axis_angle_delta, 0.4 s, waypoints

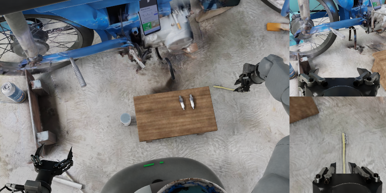R 501 -443 64, 6 20 -98, 94 -33 -1, 31. L 294 340 381, 79 -20 -59, -26 -96 -3, 97. Camera 116 55 1483, 27 -4 -96, -14 -99 0

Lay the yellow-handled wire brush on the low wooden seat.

right position: 0.5 -0.1 -0.3; rotation: -0.49 -0.85 0.18 0.5; gripper: 3.2
